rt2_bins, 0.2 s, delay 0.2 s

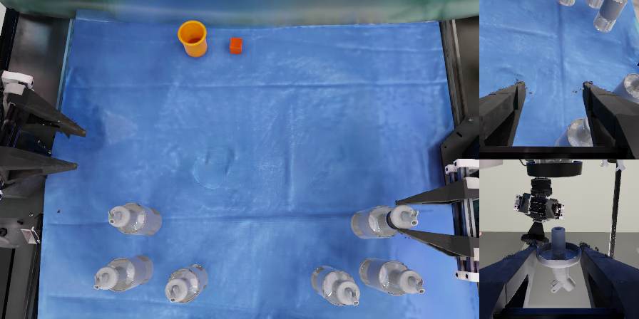R -108 -201 216, 5 98 -17, -100 5 2, 31. L -27 235 273, -9 -88 -46, -98 0 19, 42. Camera -142 5 680, 24 4 -97, 1 -100 -4

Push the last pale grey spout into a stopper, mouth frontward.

0 129 126 124 128 129 126 255 128 128 128 128 128 128 97
